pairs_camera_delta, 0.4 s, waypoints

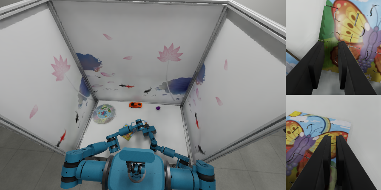R 40 357 1373, -23 -32 92, 97 -20 17, 5. L -56 367 1357, -5 42 90, 99 -11 10, 17. Camera 1294, 1 -65 -76

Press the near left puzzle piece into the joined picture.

R: position x=+0 y=+0 z=+0 rotation rx=-0.9 ry=-0.2 rz=+0.1 grip=-1 | L: position x=+0 y=+3 z=+3 rotation rx=+0.1 ry=-0.3 rz=+0.2
